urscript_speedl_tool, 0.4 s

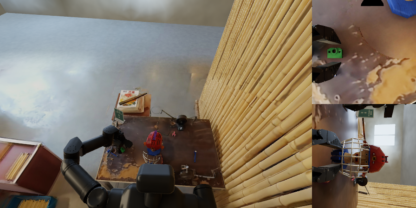R -24 1198 412, 16 9 98, 99 0 -16, 45. L -259 1230 549, 1 100 1, -57 2 -82, 50. Camera 1261, 2 75 66, 100 -2 0

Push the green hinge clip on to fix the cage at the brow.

speedl(in_tool([0.000, 0.000, 0.000, 0.00, 0.00, 0.00]), a=5) # right
rq_move(255) # right
speedl(in_tool([0.000, 0.000, 0.025, 0.00, 0.00, 0.00]), a=5) # left
rq_move(132) # left
